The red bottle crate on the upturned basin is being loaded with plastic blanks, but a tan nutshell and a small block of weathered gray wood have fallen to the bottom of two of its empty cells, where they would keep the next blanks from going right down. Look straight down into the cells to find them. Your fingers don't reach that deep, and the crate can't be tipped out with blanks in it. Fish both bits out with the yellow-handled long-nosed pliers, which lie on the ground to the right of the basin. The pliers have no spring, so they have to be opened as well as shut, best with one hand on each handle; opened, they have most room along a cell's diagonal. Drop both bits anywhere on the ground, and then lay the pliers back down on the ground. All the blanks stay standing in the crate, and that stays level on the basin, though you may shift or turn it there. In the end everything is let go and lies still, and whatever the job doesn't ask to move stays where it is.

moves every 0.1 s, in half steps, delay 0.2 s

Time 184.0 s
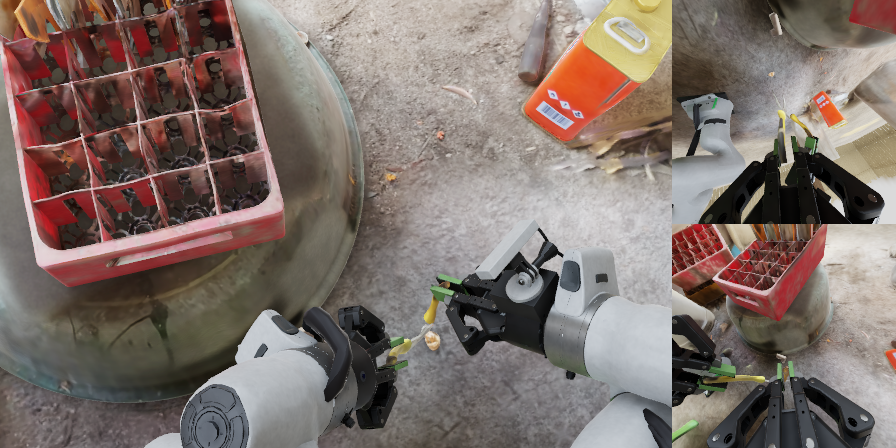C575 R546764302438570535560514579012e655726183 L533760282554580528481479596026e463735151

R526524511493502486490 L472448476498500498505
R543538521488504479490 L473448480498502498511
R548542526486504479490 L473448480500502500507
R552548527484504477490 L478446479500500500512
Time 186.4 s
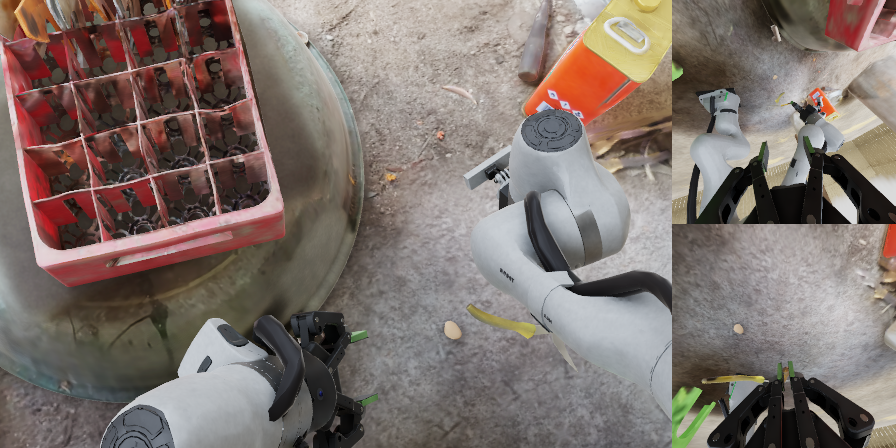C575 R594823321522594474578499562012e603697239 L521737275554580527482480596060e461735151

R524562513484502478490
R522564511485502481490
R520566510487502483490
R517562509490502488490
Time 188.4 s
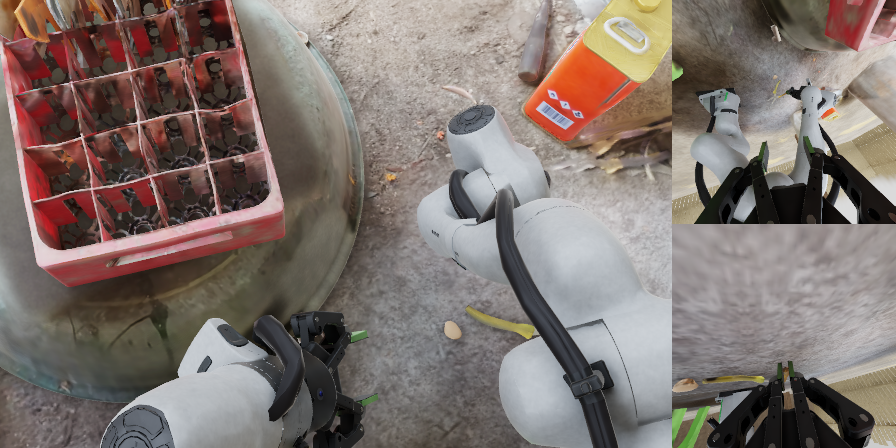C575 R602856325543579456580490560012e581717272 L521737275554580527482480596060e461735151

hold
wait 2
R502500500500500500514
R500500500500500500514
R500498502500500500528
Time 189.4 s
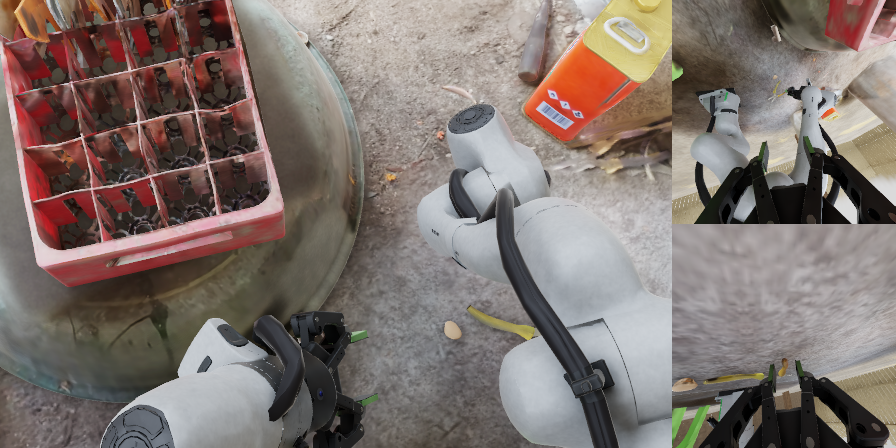C575 R602856326543578455579490560039e581717272 L521737275554580527482480596060e461735151

R480416518498500500506
R486410511500500500509
R491410506
R496412501500500500506
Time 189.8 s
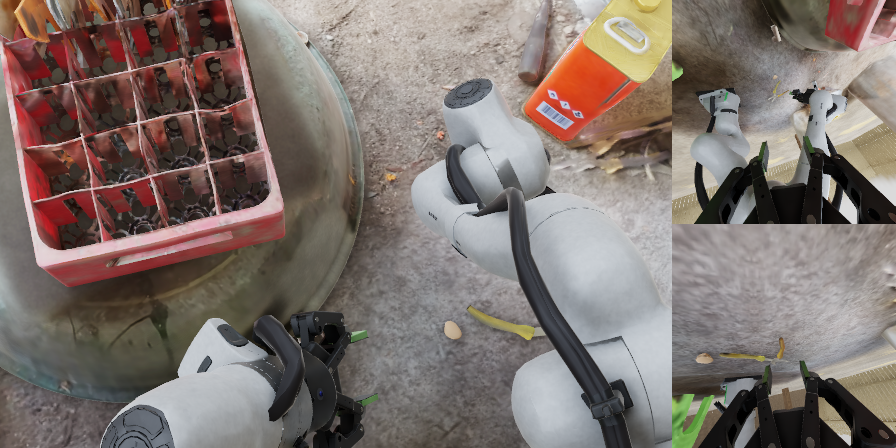C575 R598838330543578455579490560052e584712267 L521737275554580527482480596060e461735151

R498410502
R497426504
R498440502
R498474500
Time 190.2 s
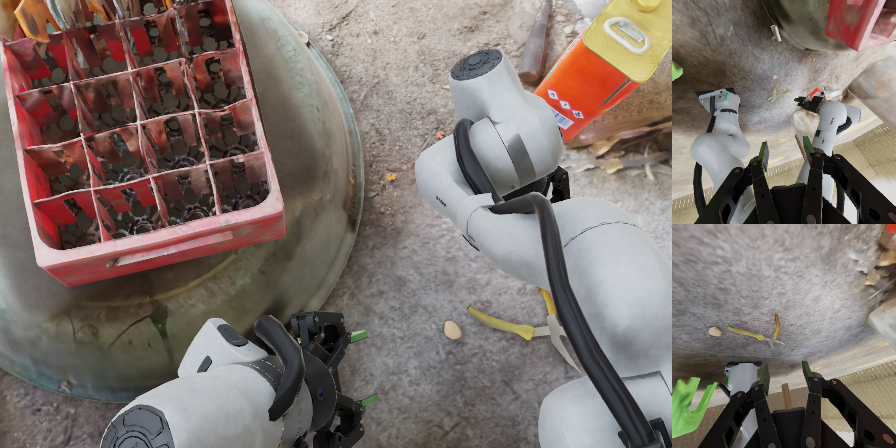C575 R597820331543578455580490560058e587707261 L521737275554580527482480596060e461734151

R500494498
R500506498
hold
hold
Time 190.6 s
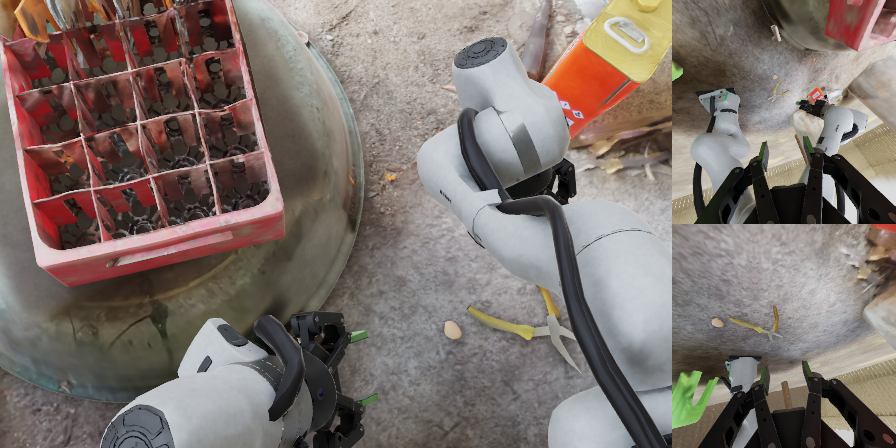C575 R597816331543578455580491560058e588706259 L521737275554580527482480596060e461734151

hold
hold
hold
hold
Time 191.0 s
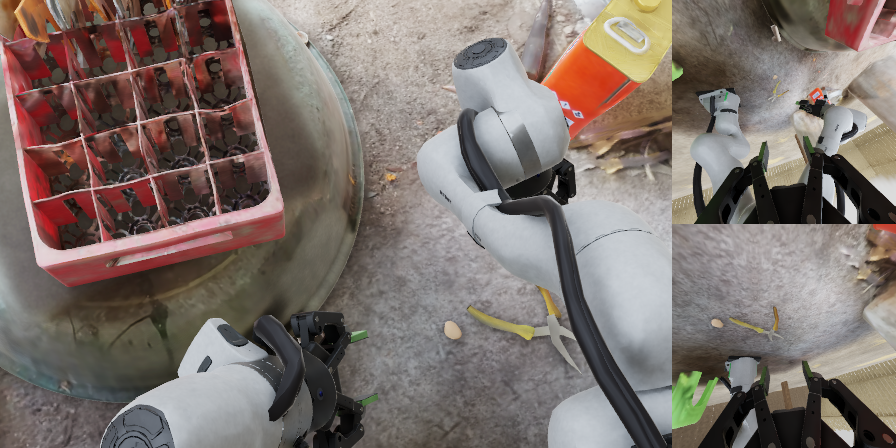C575 R597817331543578455579490560058e588706259 L521737275554580527482480596060e461734151

hold
hold
hold
hold
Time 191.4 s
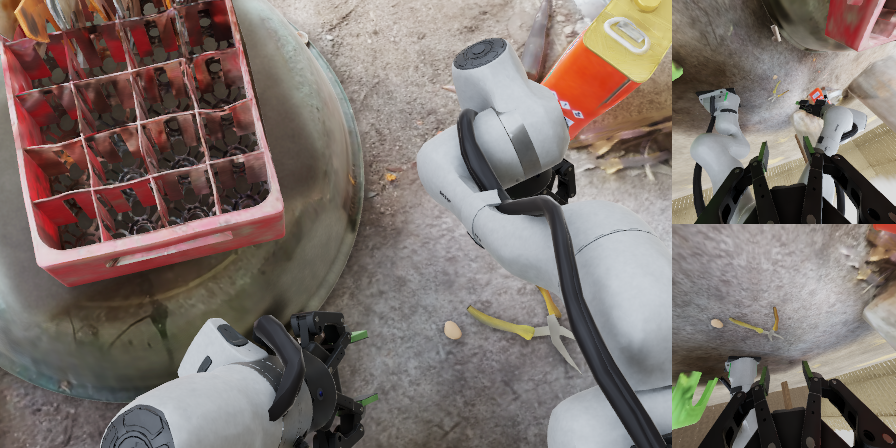C575 R597817331543578455579490560058e588706259 L521737275554580527482480596060e461734151

hold
hold
hold
hold
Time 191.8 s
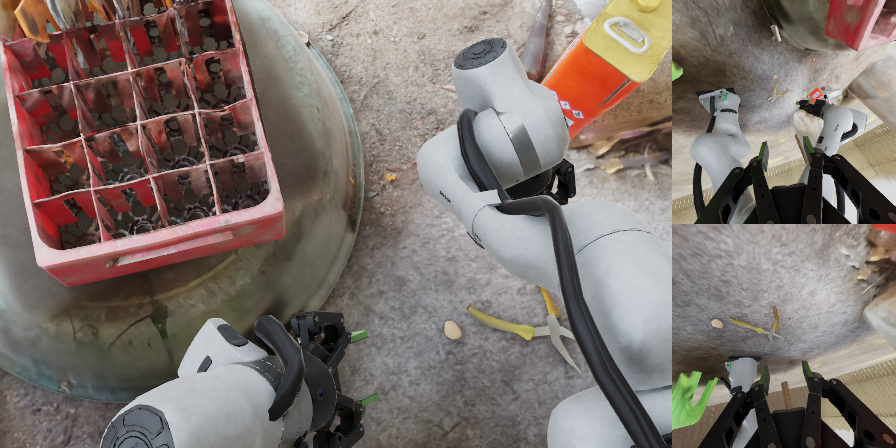C575 R597817331543578455579490560058e588706259 L521737275554580527482480596060e461734151

done
